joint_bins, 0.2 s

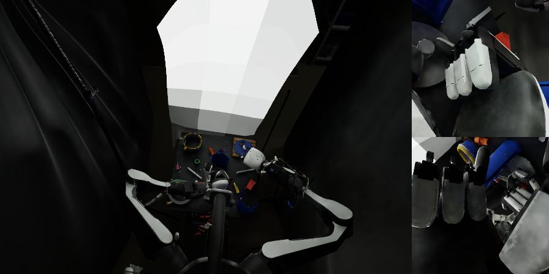R joints -28 -52 66 -51 31 -49, 483 -168 100, 2 28 -96, -49 -83 -26, 72, tips 36 120 70, 39 23 78, 22 74 4, 36 74 -10, 49 73 -28. L joints 43 -75 58 16 -24 143, 433 -2 30, 76 0 -65, 1 -100 1, 16, tips 25 -91 82, 24 -47 84, 23 -73 23, 40 -70 12, 57 -68 2. Camera -108 38 1168, 56 4 -83, 11 -99 3

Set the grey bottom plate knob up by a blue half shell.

128 128 128 128 128 128 188 128 128 128 128 128 128 128 128 128 128 128 128 128 128 128 129 127 131 130 126 126 0 128 128 128 128 128 128 128 128 128 128 128 128 128 128 128
